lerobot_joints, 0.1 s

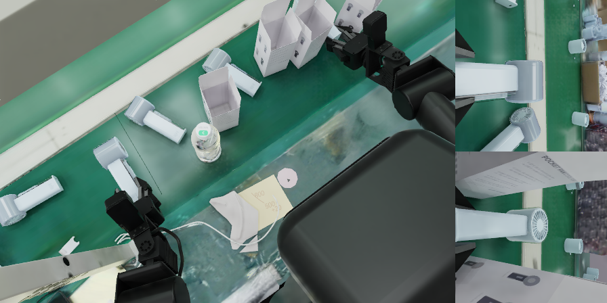R joints 20 -23 -11 -87 -20 9 14, 419 -427 42, 88 3 -48, 4 -100 0, 32. L joints 30 23 -7 -125 26 33 20, 370 231 94, 82 -3 -58, -3 -100 0, 43. Camera 173 91 950, 16 -11 -98, -58 -82 0
{"right_j1.pos": 19.6, "right_j2.pos": -22.6, "right_j3.pos": -11.3, "right_j4.pos": -87.1, "right_j5.pos": -20.1, "right_j6.pos": 8.7, "right_j7.pos": 13.8, "right_grip.pos": 30, "left_j1.pos": 30.4, "left_j2.pos": 23.2, "left_j3.pos": -7.5, "left_j4.pos": -125.0, "left_j5.pos": 26.1, "left_j6.pos": 32.8, "left_j7.pos": 20.2, "left_grip.pos": 40}

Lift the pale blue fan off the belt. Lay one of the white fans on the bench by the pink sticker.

{"right_j1.pos": 19.5, "right_j2.pos": -22.5, "right_j3.pos": -11.4, "right_j4.pos": -87.5, "right_j5.pos": -20.1, "right_j6.pos": 8.6, "right_j7.pos": 13.7, "right_grip.pos": 0, "left_j1.pos": 30.4, "left_j2.pos": 23.2, "left_j3.pos": -7.5, "left_j4.pos": -125.1, "left_j5.pos": 26.1, "left_j6.pos": 32.8, "left_j7.pos": 20.3, "left_grip.pos": 0}
